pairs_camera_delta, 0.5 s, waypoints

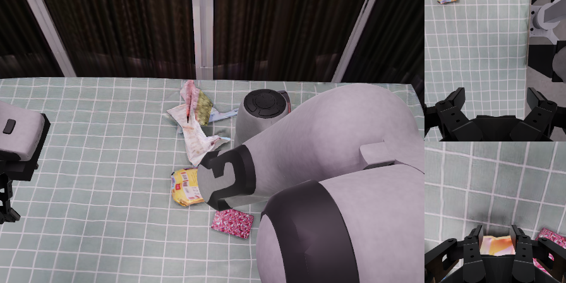R 87 96 933, 0 49 87, 13 87 -48, 40. L -308 79 645, -1 54 84, -7 84 -54, 85. Camera 887, 0 -50 -86

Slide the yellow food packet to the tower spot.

R: position x=-23 y=-9 z=+14 rotation rx=-1.1 ry=-1.8 rz=-2.7 grip=+1
